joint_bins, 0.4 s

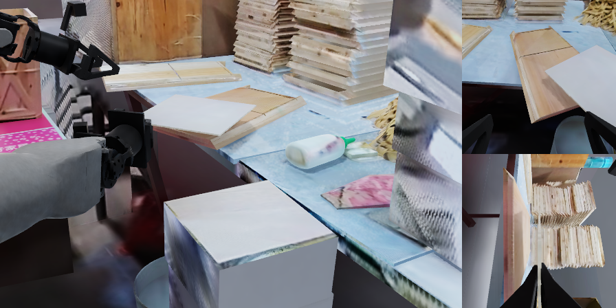R joints 4 -19 41 92 79 3 -14, 463 102 57, 70 72 1, -1 0 100, 3. L joints -31 3 2 -126 5 27 -1, 440 252 139, 92 2 -38, 3 -100 2, 89. Camera 88 -841 408, 47 79 -38, 86 -51 1

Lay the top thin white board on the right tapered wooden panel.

107 138 134 98 128 145 120 0 128 128 128 128 128 128 128 253
